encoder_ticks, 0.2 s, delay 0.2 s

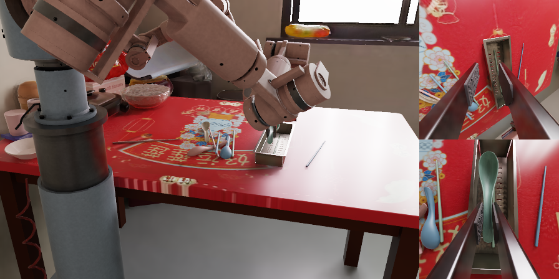R joints -38 89 44 -65 38 71 -5, 584 -27 73, 39 38 -84, 71 -70 1, 12. L joints -138 -105 124 -69 -16 92 -75, 629 118 143, 32 -25 -91, 49 -78 38, 29. Camera -105 -867 493, 45 81 -38, 87 -49 0
1613,3062,2551,1305,2475,2851,1996,12,473,849,3461,1267,1867,3095,1191,29

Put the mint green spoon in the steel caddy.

1588,3064,2547,1325,2470,2811,1982,0,473,849,3461,1267,1867,3095,1191,30
